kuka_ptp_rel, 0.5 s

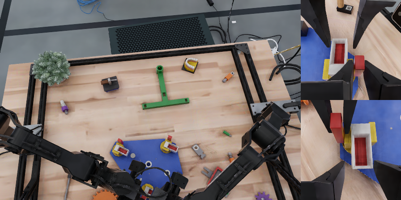R joints 38 136 110 -54 29 66, -229 -9 46, 30 42 -86, 84 -54 3, 35. L joints -26 105 57 3 2 3, -223 46 68, -36 -60 -71, -86 51 1, 10. Camera -247 8 884, 41 -3 -91, -10 -99 -2

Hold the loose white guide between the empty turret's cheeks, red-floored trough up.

R: PTP_REL {A1 1.09, A2 -1.32, A3 1.39, A4 -3.46, A5 0.22, A6 1.42}
R: GRIP(35.8)
L: GRIP(0.0)
